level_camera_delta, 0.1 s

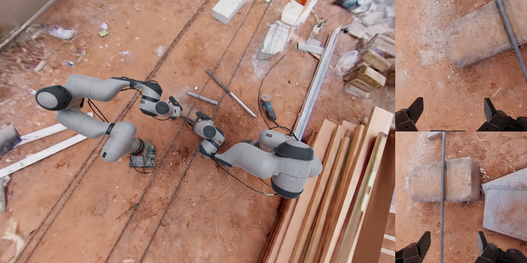R -42 978 293, -30 88 38, 81 44 -38, 70. L -222 970 385, -10 95 30, 64 29 -71, 88. Camera 1138, 0 97 23, 100 0 0

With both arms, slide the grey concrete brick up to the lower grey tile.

R501502498500500500519 L501500501500500499502
